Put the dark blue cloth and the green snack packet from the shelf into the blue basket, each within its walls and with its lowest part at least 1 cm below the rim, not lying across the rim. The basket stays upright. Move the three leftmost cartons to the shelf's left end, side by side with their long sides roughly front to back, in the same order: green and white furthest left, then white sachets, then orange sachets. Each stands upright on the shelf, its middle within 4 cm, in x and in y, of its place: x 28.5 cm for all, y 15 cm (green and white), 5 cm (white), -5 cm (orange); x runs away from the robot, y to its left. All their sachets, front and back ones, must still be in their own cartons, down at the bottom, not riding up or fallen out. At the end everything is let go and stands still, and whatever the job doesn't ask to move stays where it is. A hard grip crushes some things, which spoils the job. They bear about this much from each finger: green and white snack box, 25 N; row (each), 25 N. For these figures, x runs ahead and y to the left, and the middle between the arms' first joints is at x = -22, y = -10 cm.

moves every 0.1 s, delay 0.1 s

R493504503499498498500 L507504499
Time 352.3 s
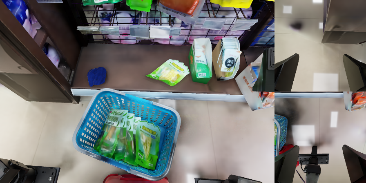C562 R593597301503588547600500494087 L330596320505554584600498496087

R486507506499495497500 L514509497
R475513511498492495491 L526515494
R470516515498490493491 L536512494501500503500
R470516517499491491494 L538508495502501504500
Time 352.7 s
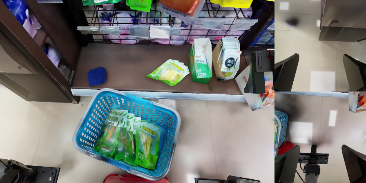C562 R585601303501590543600497506079 L336604317507556583600494496087

R470516519500492491491 L537507496502501505500
R471518521500492490491 L534512496502500504500
R470519522499492490495 L535517496
R479514518500495492500 L525510497501499503500
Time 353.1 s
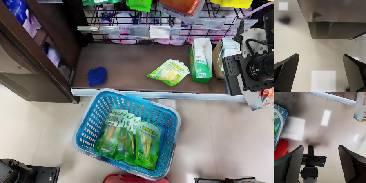C562 R573607307502591541597489521071 L349609315508556582600496493087

R479514518500495492492 L524508498502498503500
R476515518500494491492 L526510498502498503500
R469518519499492490495 L534517495
R476515516500494492500 L525509496
